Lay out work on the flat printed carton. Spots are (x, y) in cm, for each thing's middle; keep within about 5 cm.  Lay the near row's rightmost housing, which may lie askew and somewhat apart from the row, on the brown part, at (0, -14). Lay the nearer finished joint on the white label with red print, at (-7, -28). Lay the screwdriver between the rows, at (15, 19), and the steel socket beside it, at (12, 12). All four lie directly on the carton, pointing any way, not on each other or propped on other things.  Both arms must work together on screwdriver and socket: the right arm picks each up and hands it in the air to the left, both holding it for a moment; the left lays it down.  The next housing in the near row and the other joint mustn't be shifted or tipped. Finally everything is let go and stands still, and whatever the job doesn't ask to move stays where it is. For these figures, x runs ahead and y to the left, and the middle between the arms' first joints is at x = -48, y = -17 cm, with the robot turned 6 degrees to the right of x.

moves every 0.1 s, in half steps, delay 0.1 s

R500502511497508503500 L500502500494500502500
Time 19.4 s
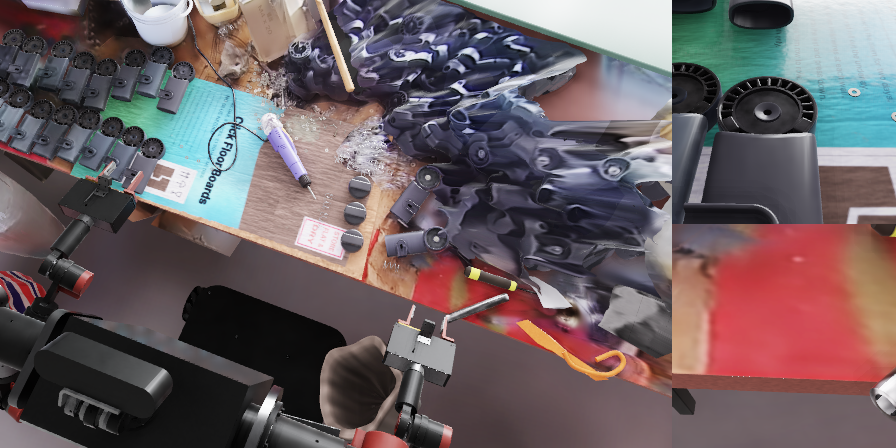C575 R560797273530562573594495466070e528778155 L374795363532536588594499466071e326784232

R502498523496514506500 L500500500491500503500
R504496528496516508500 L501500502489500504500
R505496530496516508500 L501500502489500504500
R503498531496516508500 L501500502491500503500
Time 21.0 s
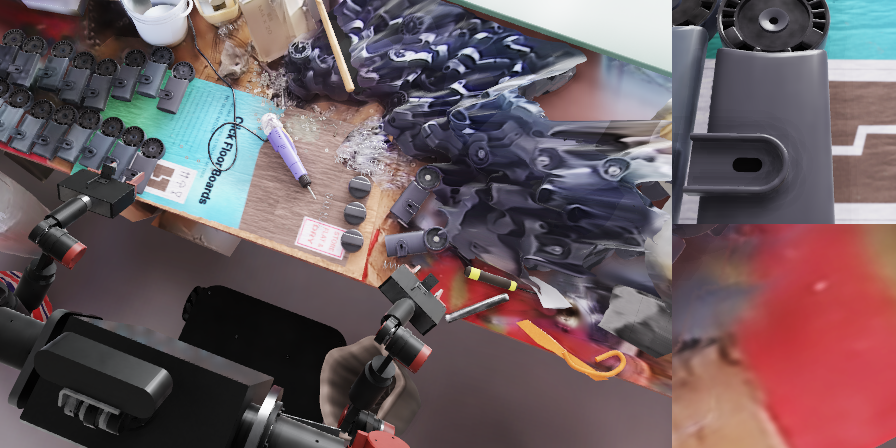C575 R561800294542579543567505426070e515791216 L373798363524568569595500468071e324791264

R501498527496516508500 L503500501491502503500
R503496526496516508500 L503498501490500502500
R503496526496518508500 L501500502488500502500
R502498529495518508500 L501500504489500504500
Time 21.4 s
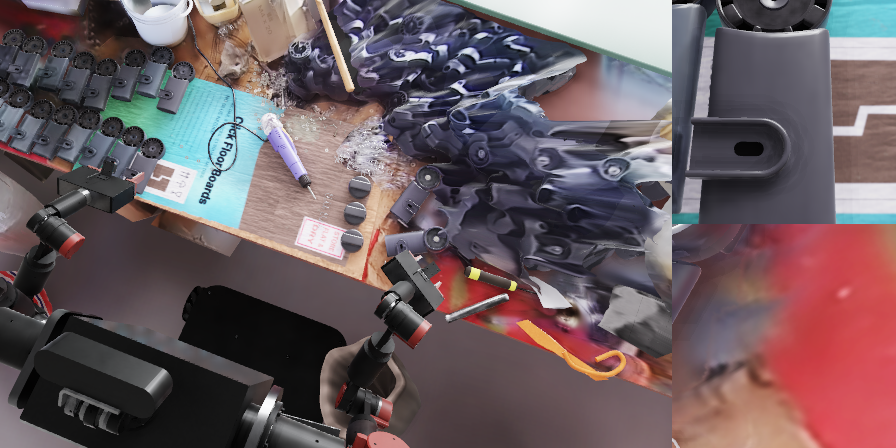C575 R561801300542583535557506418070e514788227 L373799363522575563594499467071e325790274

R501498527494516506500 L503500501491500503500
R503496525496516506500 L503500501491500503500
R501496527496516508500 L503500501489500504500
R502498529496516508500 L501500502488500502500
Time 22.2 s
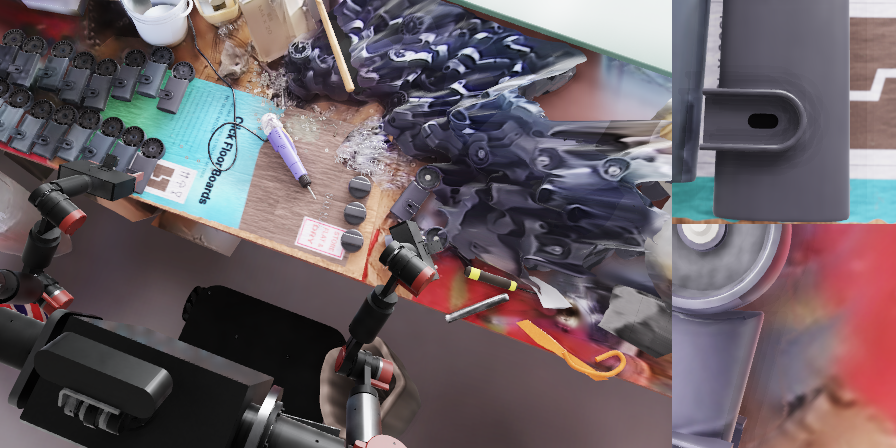C575 R562802310540590519536504407070e514779246 L371800363516585550595501468071e330788289

R502482523496514508500 L503486503490502502500
R503470537493526511500 L499474504483502506500
R502462546492528513500 L499466509481500507500
R501464544492528513500 L499466509481500505500
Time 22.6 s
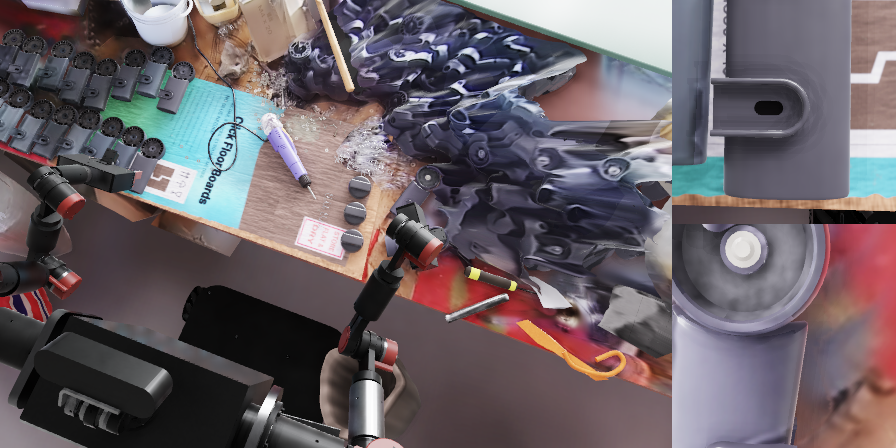C575 R562799317535593508520501402070e516770257 L371797364512591539595501467071e335785300

R503476526496516508500 L503478508490500502500
R503488508 L506492504
L504500501
hold
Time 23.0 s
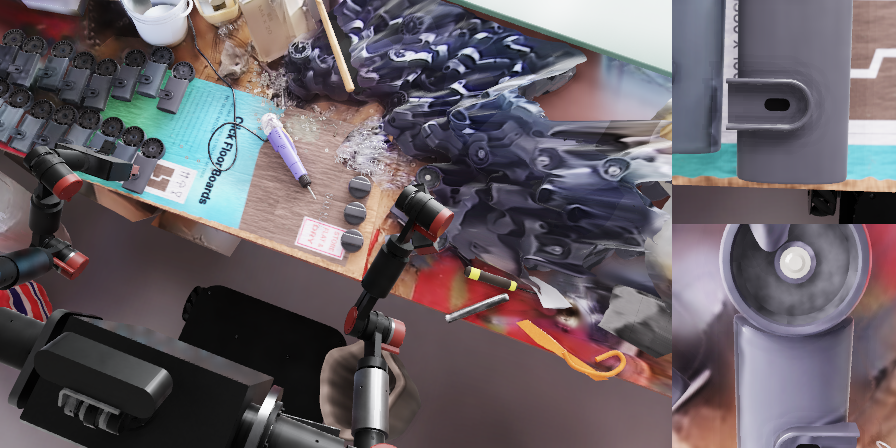C575 R562794323531595503510500401070e519761265 L371793365511594533595501468071e339780308

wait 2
R497510499499500503500 L501510496
R495520498498498507500 L498522490
R495522498499498509500 L498526488
R495522498499500509500 L498526488
R497522497501500508500 L498524490
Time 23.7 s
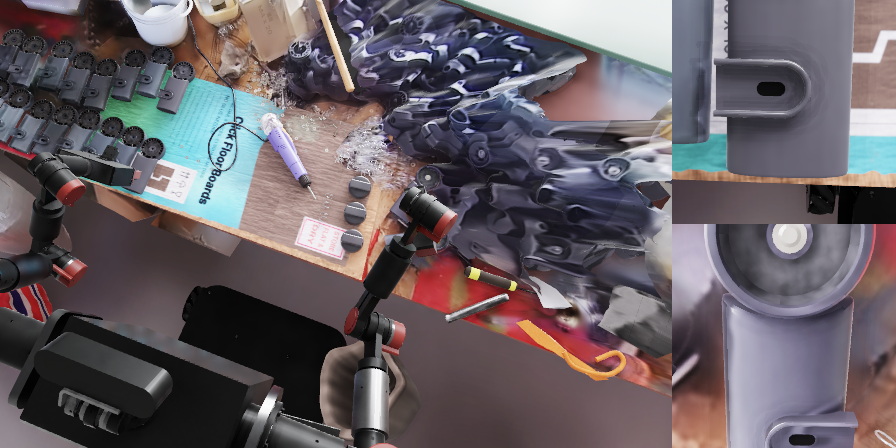C575 R561797322526596502511499401070e519762265 L371797363511594532595500468071e338783305

R497518499500498506500 L497522492
R497516499498498507500 L497518492
R497516499 L499516492500500500492
R497514499499500504500 L500516494500500500492
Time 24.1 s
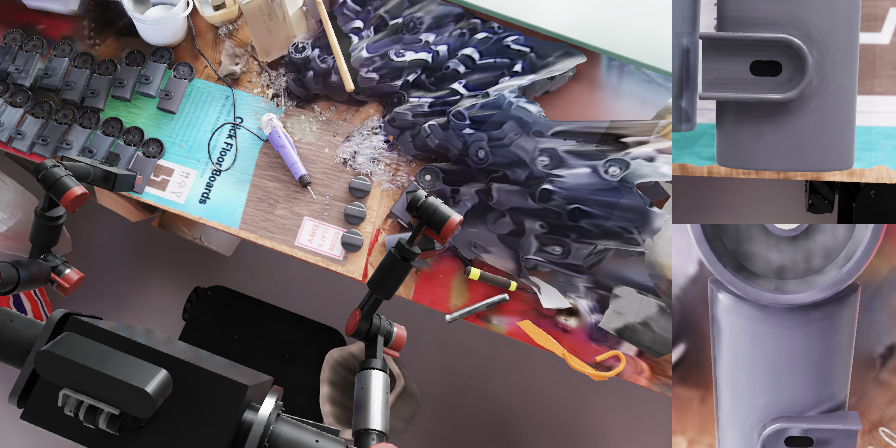C575 R560802321520598502512499401070e520763264 L370802361511594532595500469069e336785300

R497512499 L498514494
R497510499499500504500 L498512494e507508483
R497510499 L501512496e509508484
R500508500499500504500 L501512496
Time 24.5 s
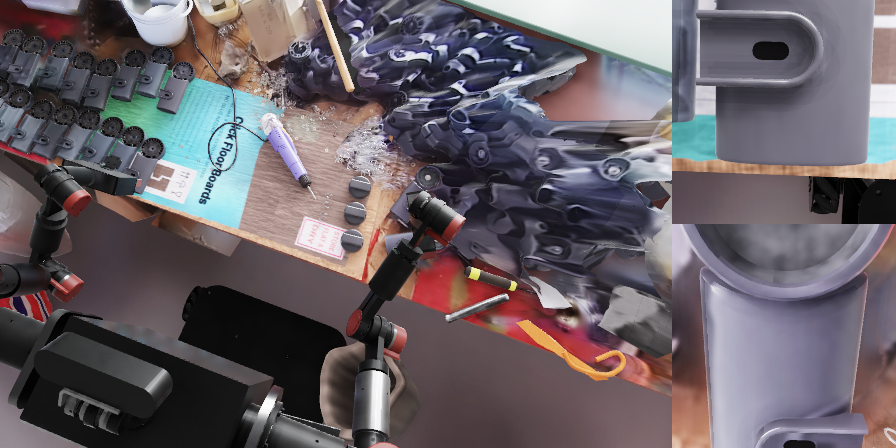C575 R559805321518598502512499401070e520763263 L369805360510594532595501468064e335786297

R499508498 L499510496
R499506498 L501508496
R498506501501500502500 L501506496
R498506501501500504500 L499506498
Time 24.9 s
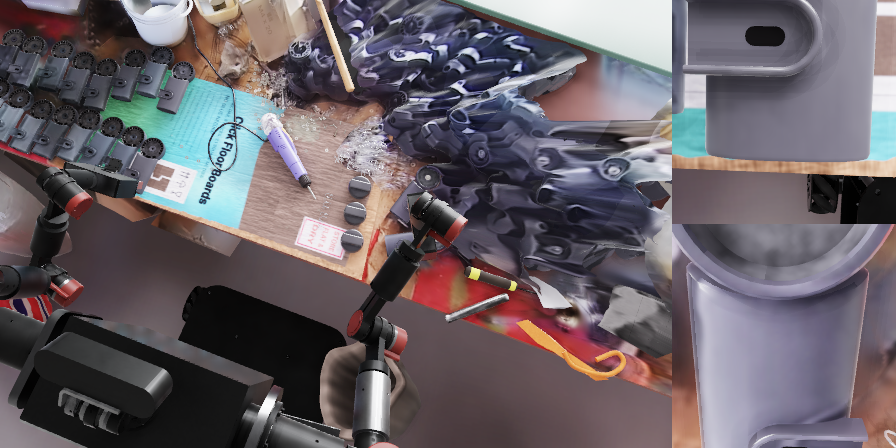C575 R559806321515599501513499401070e521764263 L369807359510594532595500469064e335787294

R498506501 L499508498
R500506500499498503500 L499508498
R500504500 L499506496
R500504500501500502500 L501506496
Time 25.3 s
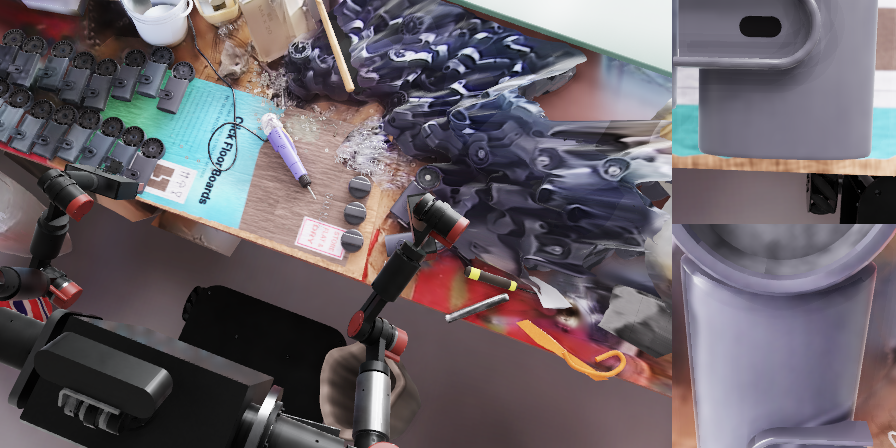C575 R558808320513599501513499401070e521764263 L369809358511594532595500469064e335788293

R499506498 L501508497
R499506498499500503500 L499506498
R498506501 L499506498e511504490
R498506501501500502500 L499506498e510506488
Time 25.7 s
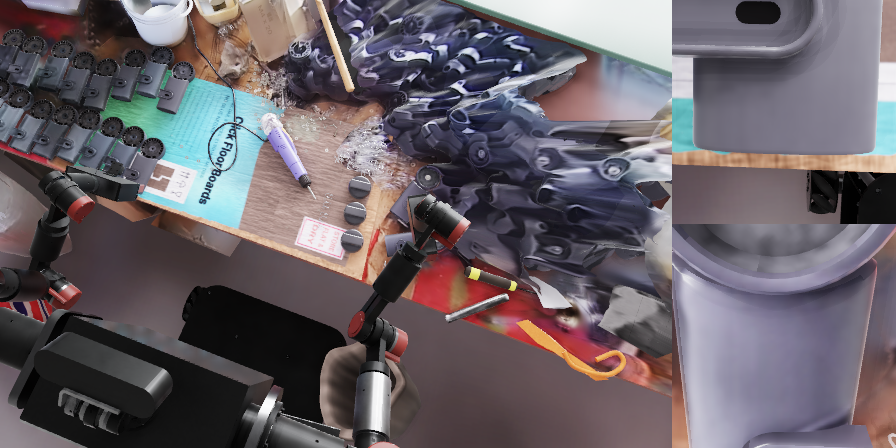C575 R558809320512599501513499401070e521764263 L369810358510594532595500469064e334788291

L501504497
hold
hold
hold
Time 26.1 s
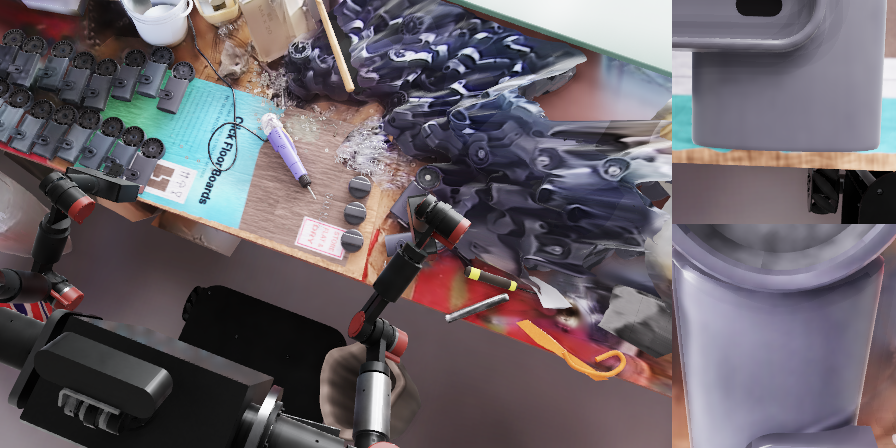C575 R558810320511599501514499401070e521764263 L369811357510594532595500468064e335789290

hold
R501512502499500503500 L500510500
R503524503 L500518500
R504526505501502502500 L499520498
R501518504 L499514498
R500520500 L499518498
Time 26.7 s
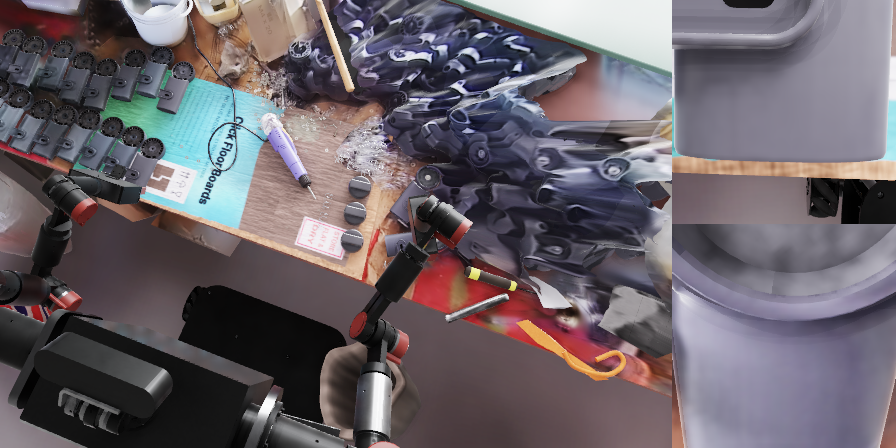C575 R558814321510600501513500401070e522765262 L369814357511594533595500468064e334790287

R500526500 L500526500
R500520500 L500520500
R500514500 L500512500
R500506500500500500460 L498506501500500500460
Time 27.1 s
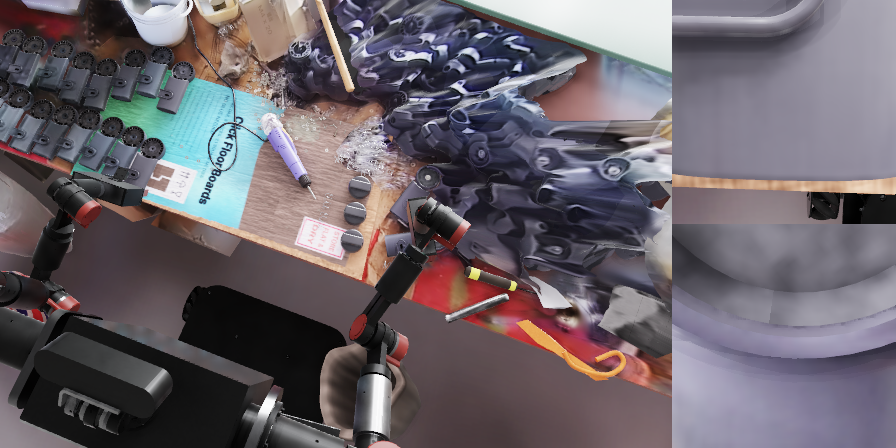C575 R558818321510600501513500401070e522766261 L369818357511594533595500468064e334790285

R500502500500500500460 L499502498500500500460
R500500500500500500460 L499502498500500500460
R500500500500500500460 L500500500500500500460
R500500500500500500460 L500500500500500500460
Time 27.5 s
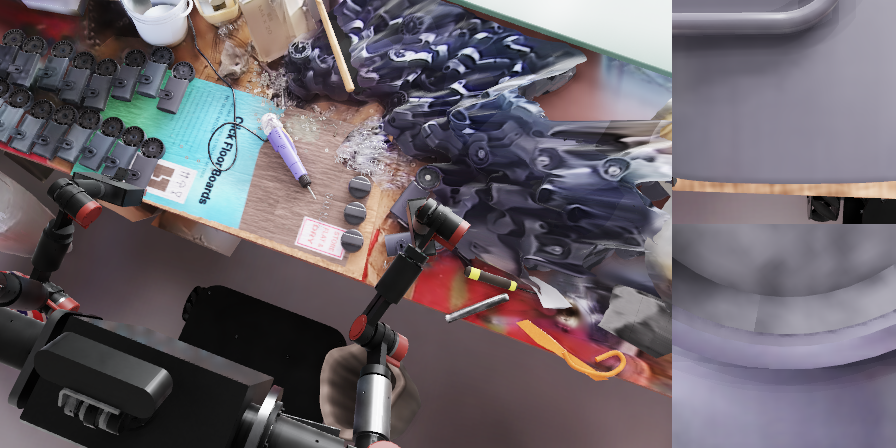C575 R558819321509600501513500401056e522766261 L369818357511594533595500468054e333790284

R500500500500500500460 L500500500500500500460
R496460495500506500490 L502472499
R495422491500510500490 L504442499
R484416480500522500490 L504428501
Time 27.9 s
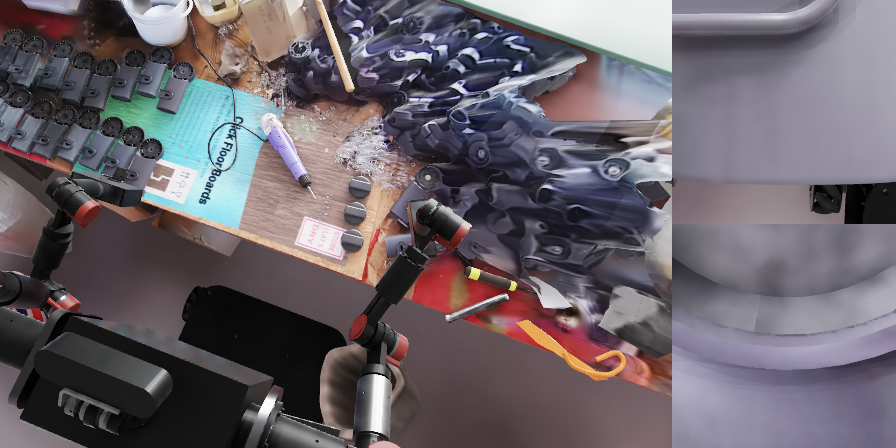C575 R558815320509600500510499401056e522765261 L369815357510594532595501468054e335790287

R476420470500534500490 L509422501
R475430471500532500490 L507428502e544482556
R480436473500530500490 L505434502e544480552
R488466485500516500490 L505462502
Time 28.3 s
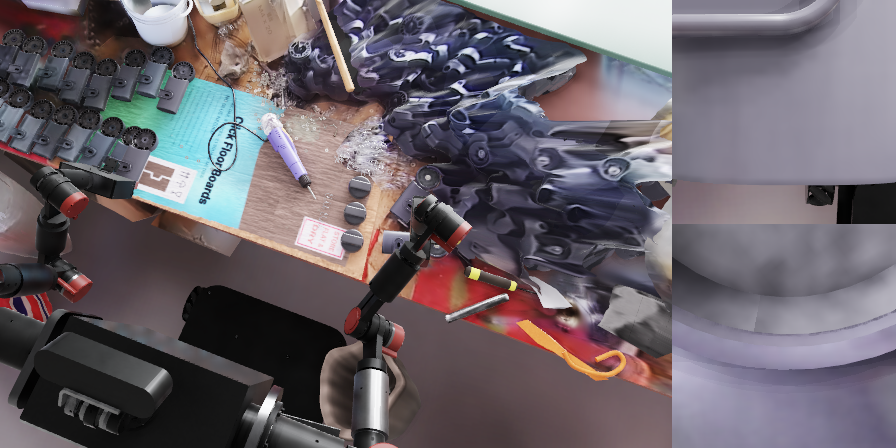C575 R554798314509600498487499401056e519762265 L370800357510594532595500468054e341787298

R497494497 L503490501
hold
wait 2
R489502506e496500499
R464508517e483498500
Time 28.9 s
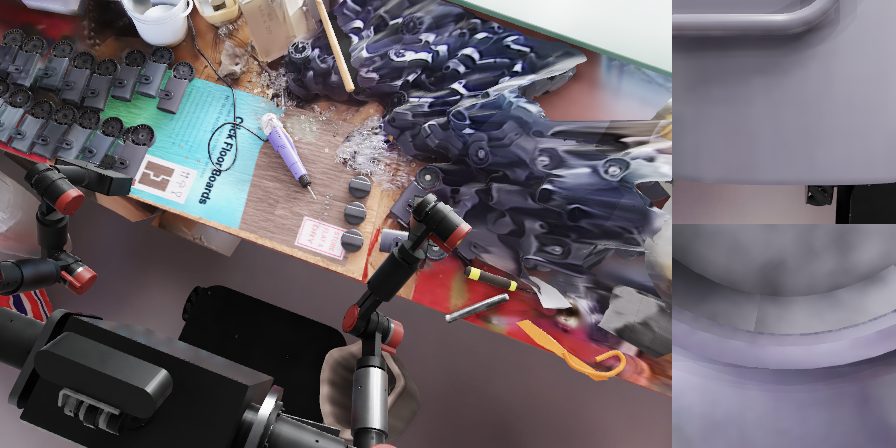C575 R553794313509600498482499402056e518760266 L371796357510594533595501468054e344785301

R430514530500498500490e468498499
R397520539e454496497
R373524542e445494496
R355528535499496498490e440494494
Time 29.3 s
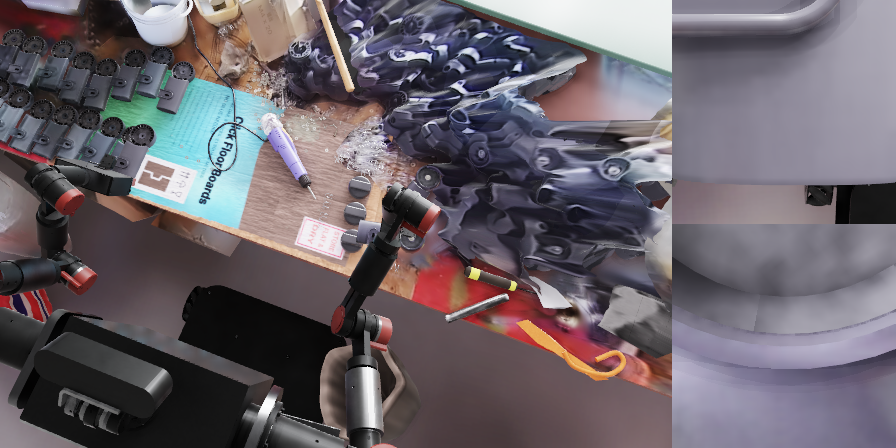C575 R536798320510599498482500402056e510759265 L371796357510594533595501468054e344785301

R348528525e439492490
R348526515e438490488
R358524502500500500490e445490488
R379520495e453492487
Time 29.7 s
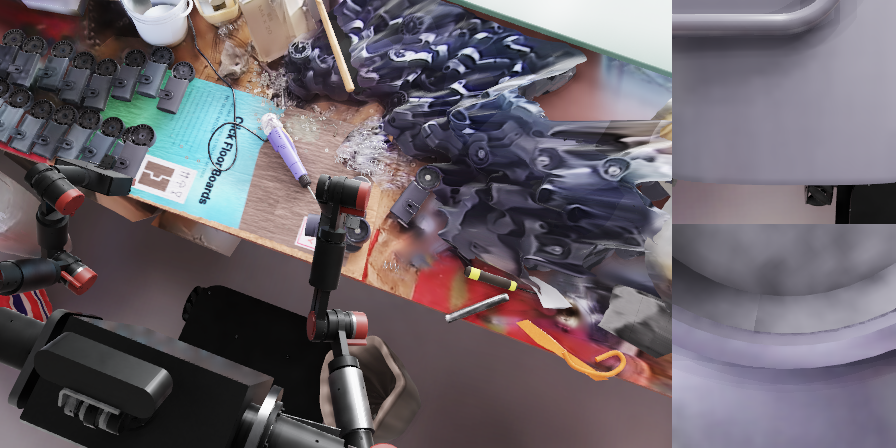C575 R508803325511599498483500401056e499758264 L371796357510594533595501468054e344785301

R408514493501500502490e465492491
R447508494e481494494
R482504496e493496498
hold
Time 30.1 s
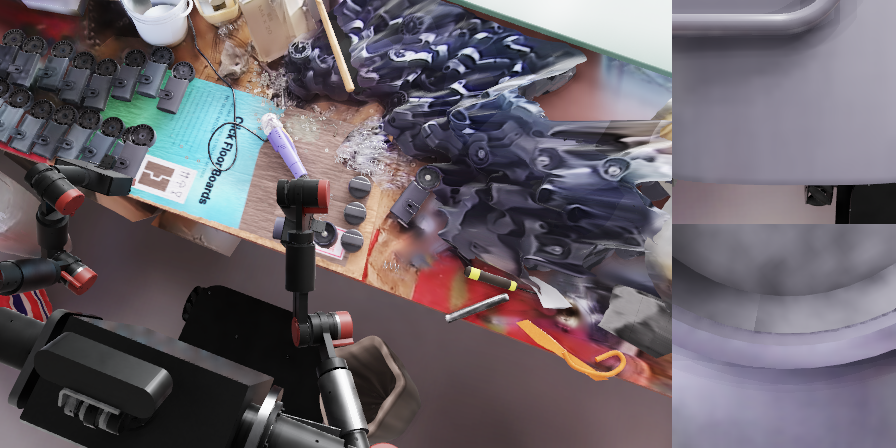C575 R487806324510599498483500401056e491757261 L371796357510594533595501468054e344785301

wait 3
R498512501499504498490
R499524503499506498490
R500520500498504501490
R500520500498504501490
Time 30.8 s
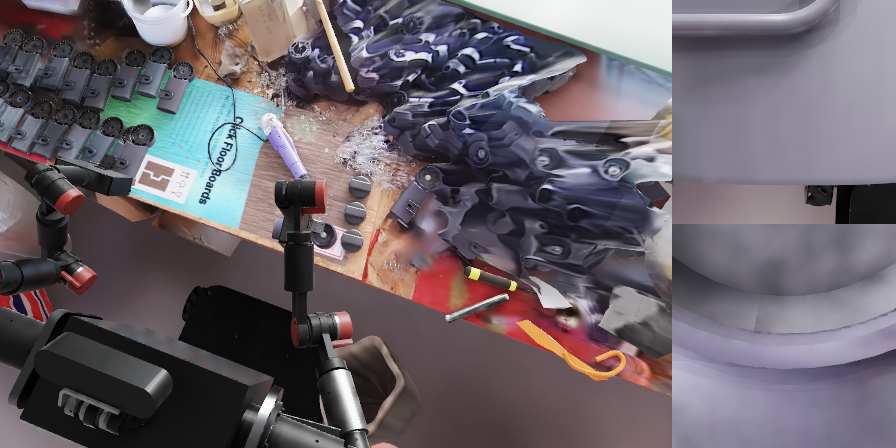C575 R487809324511599497481499402056e491757261 L371796357510594533595501468054e344785301

R500526500500506500490
R502526499
R500526500e515512499
R500526500e516512498
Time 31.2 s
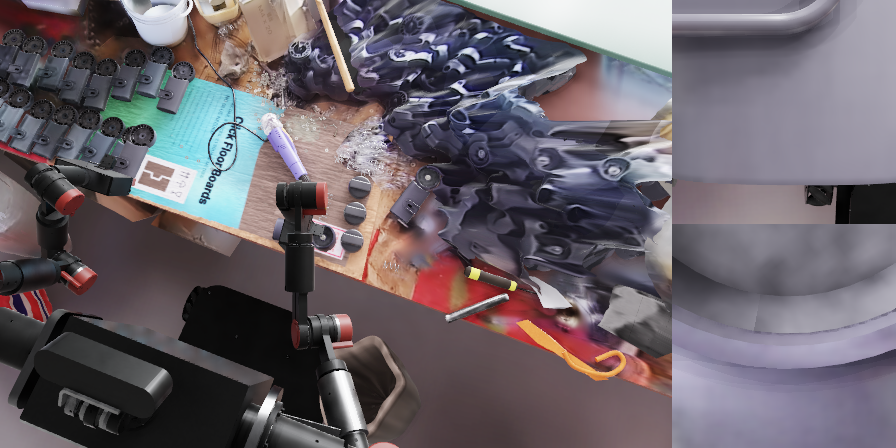C575 R486814324510599497478499402056e491758260 L371796357510594533595501468054e344785301

R502520499
R502514499
R500506500500502500515
R500500500500502500515
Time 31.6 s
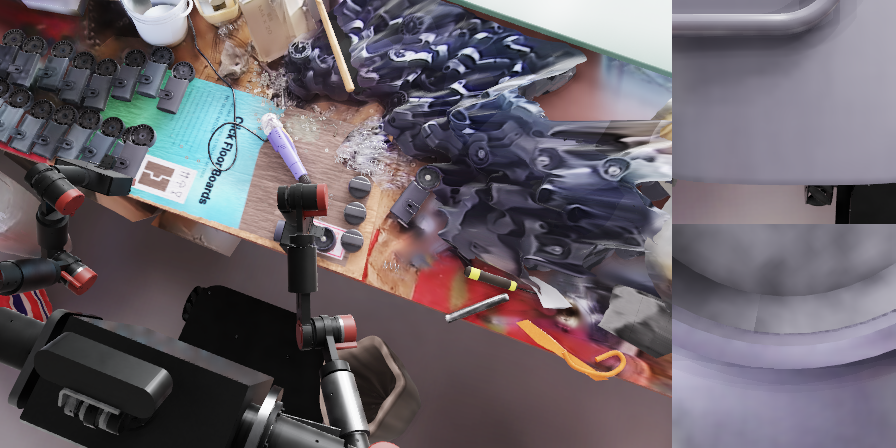C575 R486818324510599497478499403057e493760260 L371796357510594533595501468054e344785301

R500500500500500500511
hold
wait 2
R500462500
R500426500
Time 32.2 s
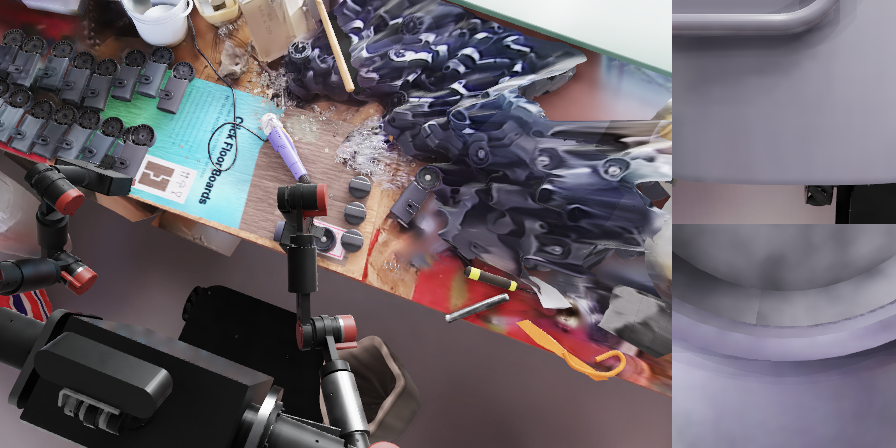C575 R487817324510599496477499403070e493759260 L371796357510594533595501468054e344785301

R501404502
R501392502
R500402500
R498418501
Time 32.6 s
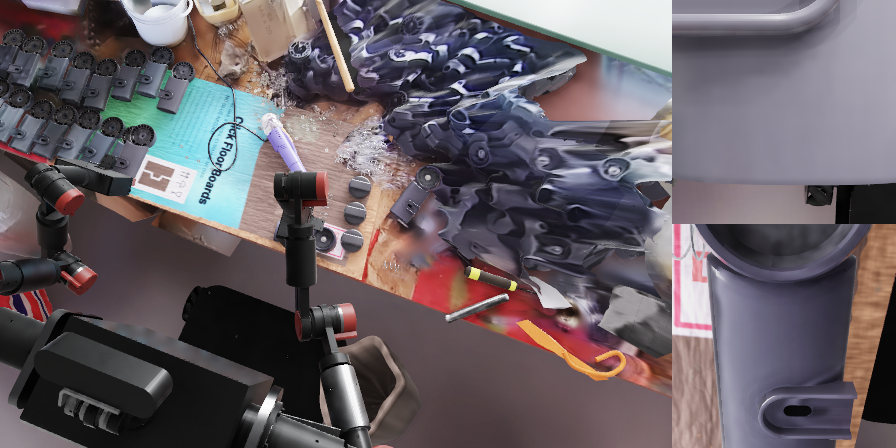C575 R487797324510599496477499403070e493753265 L371796357510594533595501468054e344785301

R499456503e511478517
R501490502e511496507
hold
hold
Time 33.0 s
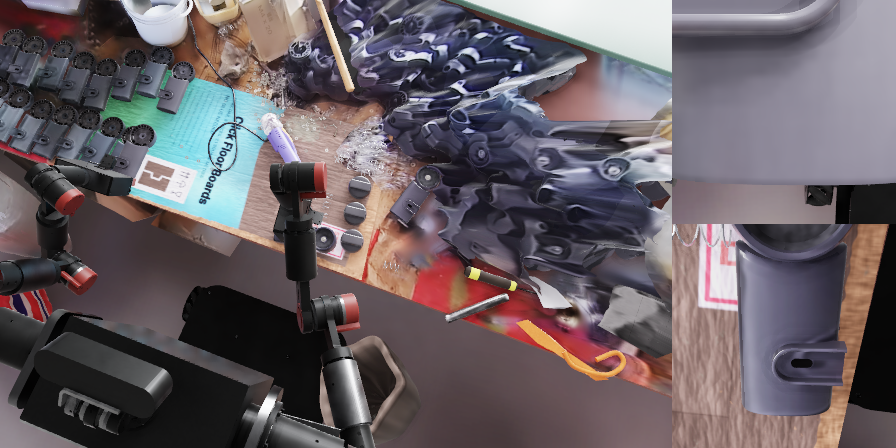C575 R487788325510599498477500403070e494748268 L371796357510594533595501468054e344785301

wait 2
R506502500e504500501
R524508502497496503500e518506504
R548518504496494506500e537512508
R572524504494492506500e554518508
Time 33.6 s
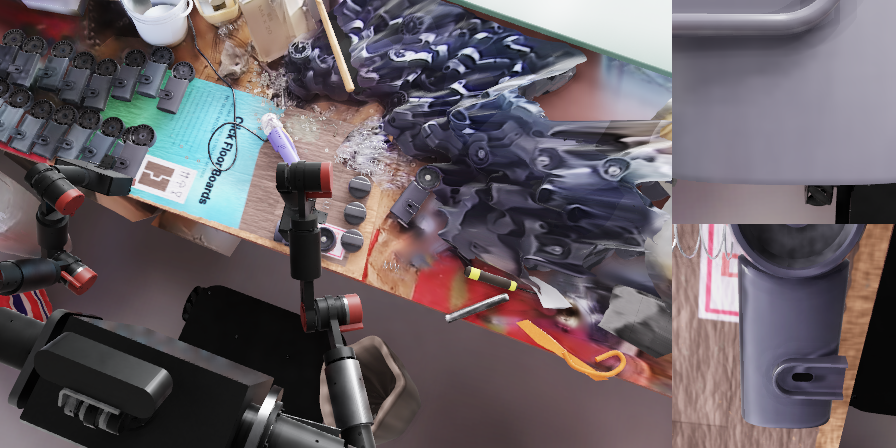C575 R490789325509600496479498402070e497750268 L371796357510594533595501468054e344785301

R592530503493490509500e569522507
R612534498495488510500e584528502
R628538490495486510500e596532495
R642538481496484512500e607530489
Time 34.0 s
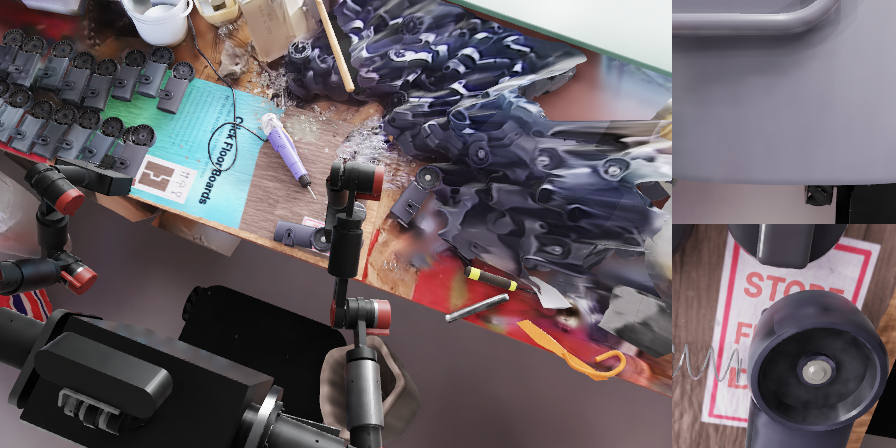C575 R511796325502600492489493401070e513755269 L371796357510594533595501468053e344785301

R651536471496484512500e613528478
R660532461498484511500e618526468
R661526450502482510500e617524458
R660518438503482509500e614520446
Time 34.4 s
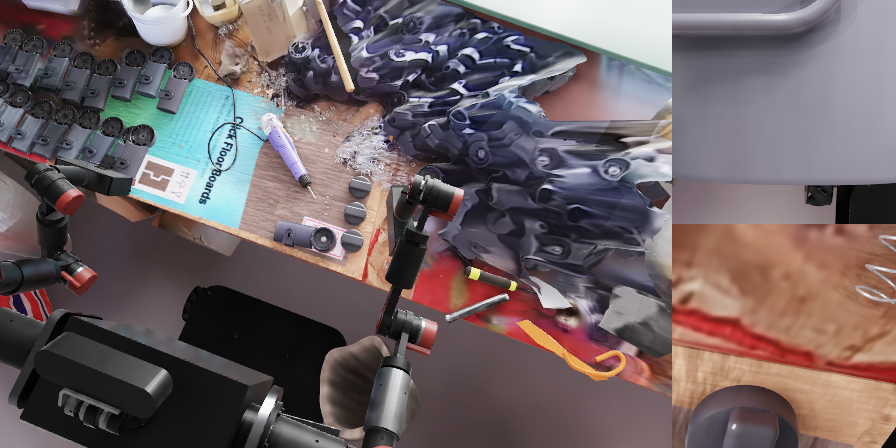C575 R544803318495599490505491401070e537760264 L371796357510594533595501468053e344785301

R659512428505482507500e612514438
R647504424506482504500e603508433
R635498421505482502500e592502431
R622492420507482502500e581498430
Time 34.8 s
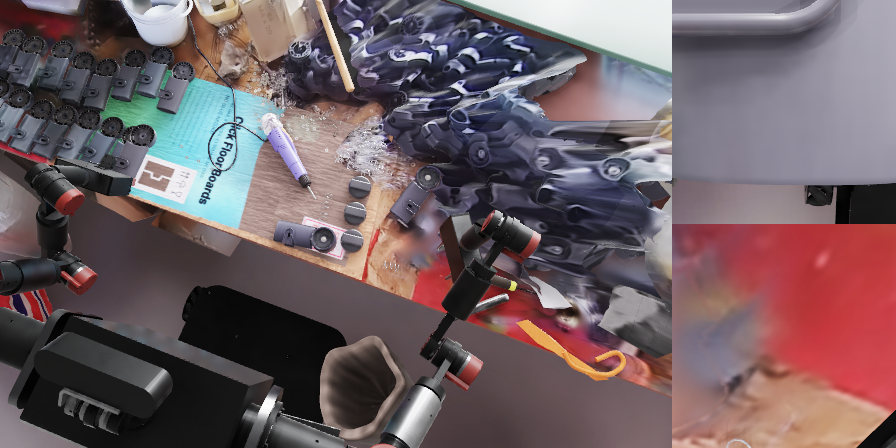C575 R573805305491599493519495402070e558763253 L371796357510594533595501468053e344785301

R604488424506484500500e569496432
R588486432504486499500e557492441
R569486443504488499500e544492452
R548490457504492499500e529494464
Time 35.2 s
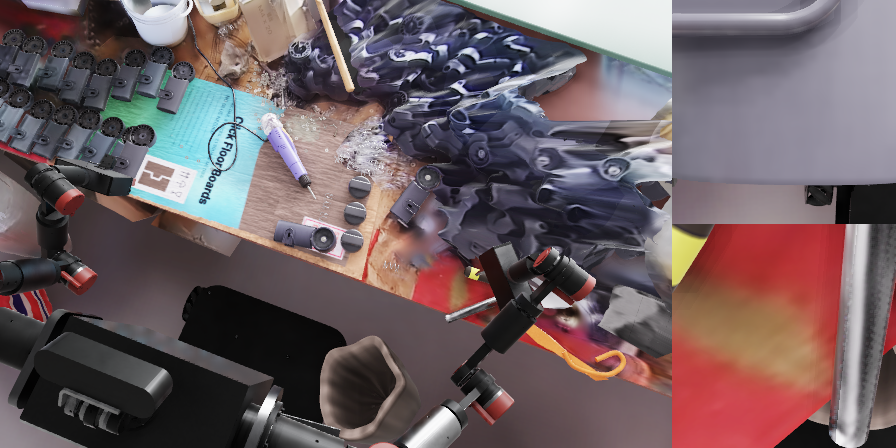C575 R598803288491600496533499406070e574762238 L371796357510594533595501468053e344785301

R527494475e518496479
R510498492e508498493
hold
hold
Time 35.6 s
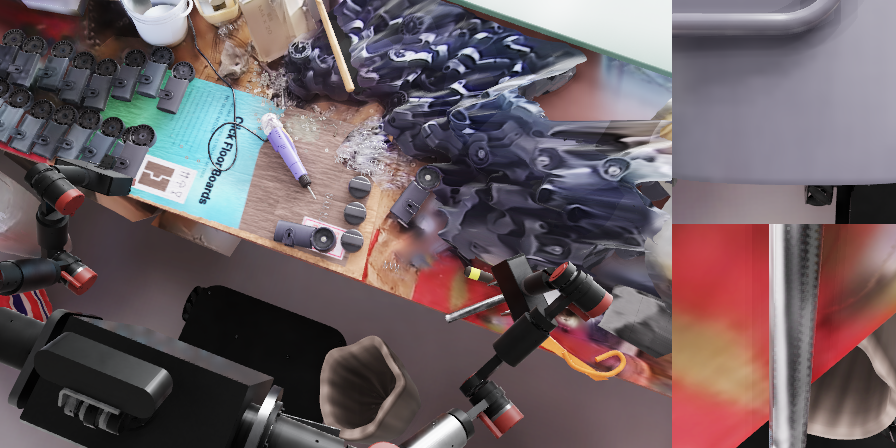C575 R603802283492600497535500406070e577761233 L371796357510594533595501468053e344785301

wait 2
L513504500e505500502
L545512496495502498490e521498505
L588520491490504495490e542496510
L624524485488506496490e559492511
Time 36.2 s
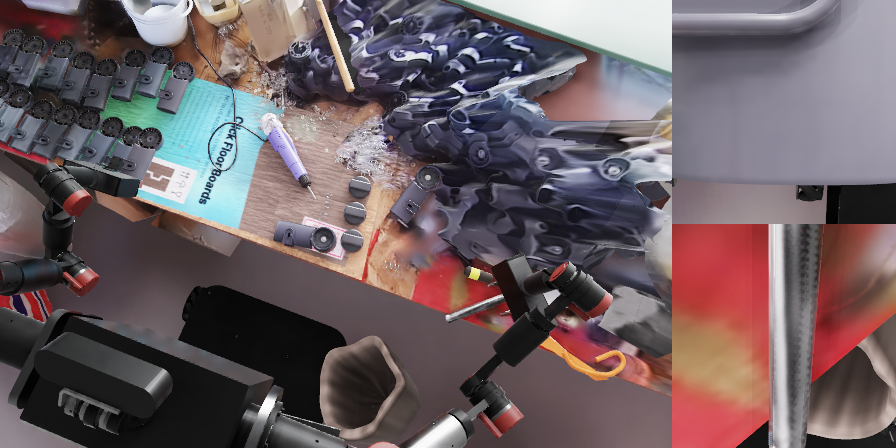C575 R603802283492600497535500406070e577761233 L378798356512595530595498468053e347785301

L652522473489508498490e572488512
L670518460493508498490e582484509
L675510448498510501490e587480507
L667502440503510503490e587474505
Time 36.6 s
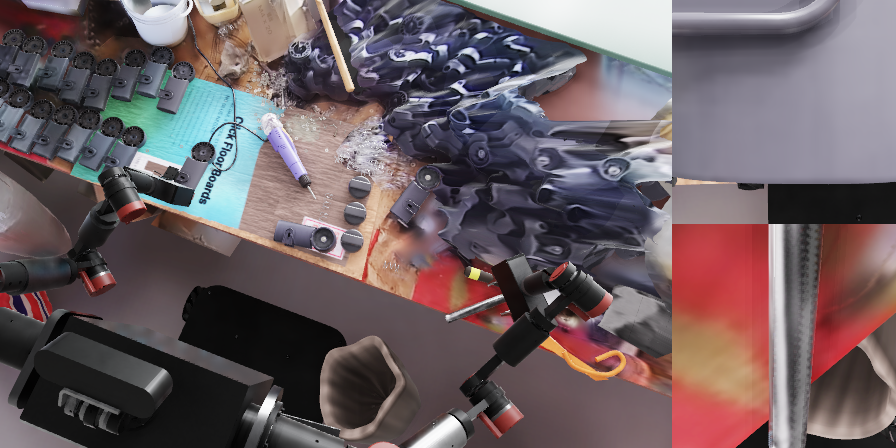C575 R603802283492600497535500406070e577761233 L411803349514596522593495463053e363782303

L654494438507508502490e584470502
L633490439511508502490e574468499
L607488449513506502490e563470498
L579488459511506500490e547476496
